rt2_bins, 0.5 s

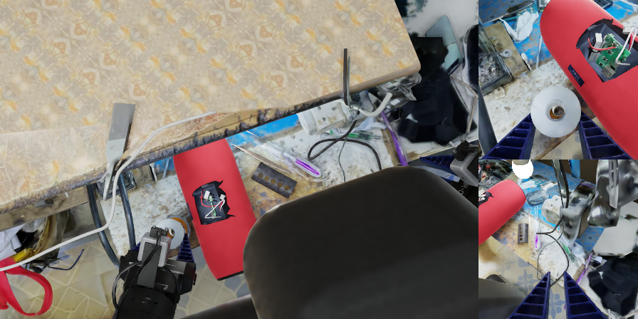R 164 -262 202, 62 45 -64, 58 -81 0, 18. L 201 149 63, 65 -38 -65, -51 -86 -1, 49. Camera 129 48 1107, 15 -5 -99, -33 -94 0

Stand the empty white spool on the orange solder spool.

0 128 128 128 128 128 128 211 131 125 120 128 128 128 162
